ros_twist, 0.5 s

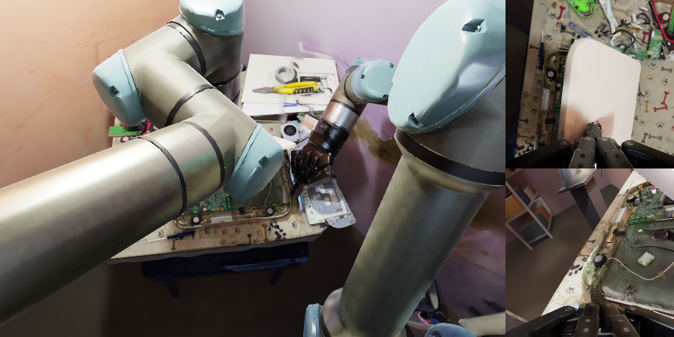R 366 -193 25, -64 54 -54, 77 45 -45, 0. L 421 -18 172, 0 0 -100, 99 12 0, 0. Camera 71 6 767, 44 -13 -89, -14 -99 8

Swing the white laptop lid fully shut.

right_twist: {linear: {x: 0.000, y: 0.000, z: 0.000}, angular: {x: 0.00, y: 0.00, z: 0.00}}
right_gripper: {position: 0.000}
left_twist: {linear: {x: -0.040, y: 0.000, z: -0.042}, angular: {x: 0.00, y: 0.00, z: 0.00}}
left_gripper: {position: 0.000}
